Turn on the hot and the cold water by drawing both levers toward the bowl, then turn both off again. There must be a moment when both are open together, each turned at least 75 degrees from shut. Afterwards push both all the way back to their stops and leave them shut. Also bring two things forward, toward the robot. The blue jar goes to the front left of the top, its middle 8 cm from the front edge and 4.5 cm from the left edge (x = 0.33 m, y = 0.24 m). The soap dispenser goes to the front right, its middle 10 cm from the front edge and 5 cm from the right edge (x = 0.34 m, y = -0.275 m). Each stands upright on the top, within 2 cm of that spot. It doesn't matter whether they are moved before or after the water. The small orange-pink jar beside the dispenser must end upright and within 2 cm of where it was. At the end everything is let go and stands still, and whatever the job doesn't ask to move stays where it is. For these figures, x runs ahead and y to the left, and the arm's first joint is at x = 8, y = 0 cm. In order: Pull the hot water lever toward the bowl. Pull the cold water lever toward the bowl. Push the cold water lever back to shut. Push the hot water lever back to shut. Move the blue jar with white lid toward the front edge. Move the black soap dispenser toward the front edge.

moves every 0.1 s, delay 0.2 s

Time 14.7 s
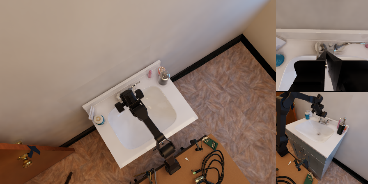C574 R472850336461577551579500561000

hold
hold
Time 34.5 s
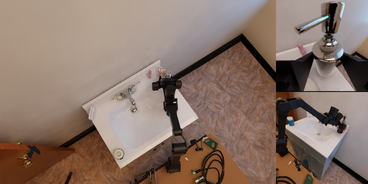C574 R538844373491535593599499510060

R546496449499510500490
R545500441500510500490
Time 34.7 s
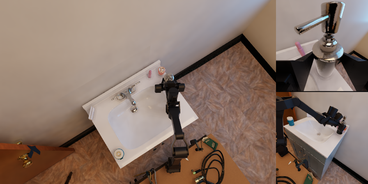C574 R546842366496535594600499504060

R544505437500511500490
R538511436499511500490
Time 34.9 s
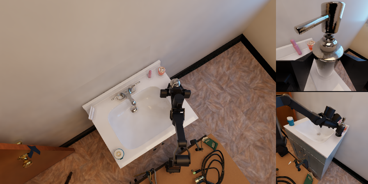C574 R556841355503535594600499497060

R531514441499510500490
R524515449500509500490
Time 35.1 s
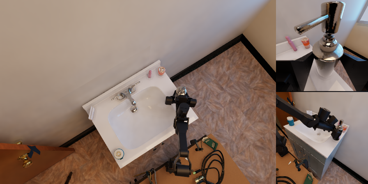C574 R564843342511535593599499489060

R517514461500507500490
R510509477500504500490
